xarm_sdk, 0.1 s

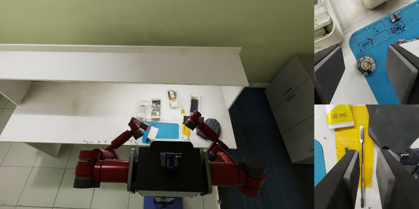R 450 -206 72, 21 -1 -98, -5 -100 0, 17. L 454 173 43, 41 -24 -88, -50 -87 0, 44. Camera -160 43 1329, 53 2 -85, 3 -100 -1
right.set_servo_cartesian([450.4, -205.9, 72.2, 179.9, -12.1, -3.0])
right.set_gripper_position(187)
left.set_servo_cartesian([454.0, 172.7, 43.0, -180.0, -28.2, -29.9])
left.set_gripper_position(482)

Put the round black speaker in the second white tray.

right.set_servo_cartesian([450.6, -205.8, 72.4, 179.9, -12.1, -3.0])
right.set_gripper_position(165)
left.set_servo_cartesian([453.8, 171.8, 40.9, -180.2, -28.1, -29.8])
left.set_gripper_position(473)
